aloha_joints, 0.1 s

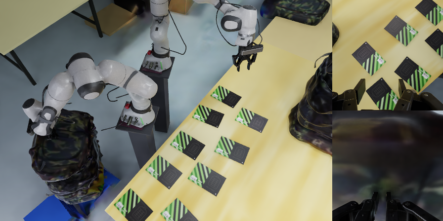R joints -117 36 -34 -119 35 144 -19, -505 -521 161, 1 0 -100, -38 93 -1, 16. L joints 4 2 -23 -118 -16 131 55, 565 18 447, 13 -28 -95, -90 -43 0, 59. Camera 411 -1104 1517, -17 56 -81, 97 24 -4
[0.071, 0.028, -0.401, -2.066, -0.276, 2.292, 0.954, 0.67, -2.048, 0.628, -0.594, -2.079, 0.618, 2.514, -0.325, 0.18]

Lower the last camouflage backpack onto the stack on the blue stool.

[0.071, 0.028, -0.401, -2.066, -0.276, 2.292, 0.954, 0.67, -2.131, 0.765, -0.539, -1.951, 0.635, 2.465, -0.338, 0.00]
